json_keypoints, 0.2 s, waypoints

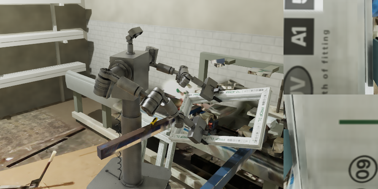R 594 -85 989, 57 44 -70, -10 -81 -58, 63. L 632 196 1189, 78 31 -54, -9 -80 -59, 63. Base. Camera 756 -1622 1840, -35 87 -34, 93 38 0
{"right": {"points": [525.8, -137.2, 1072.8, 598.2, -51.4, 1013.5, 590.1, -118.3, 964.9]}, "left": {"points": [538.4, 158.9, 1254.3, 628.4, 162.3, 1164.9, 636.2, 228.9, 1213.7]}, "base": [0.0, 0.0, 0.000]}

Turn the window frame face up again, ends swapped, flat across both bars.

{"right": {"points": [528.1, -138.8, 1080.4, 595.5, -71.8, 1004.1, 591.4, -107.4, 981.0]}, "left": {"points": [540.4, 164.2, 1248.5, 629.3, 182.3, 1167.1, 633.4, 217.7, 1190.7]}}
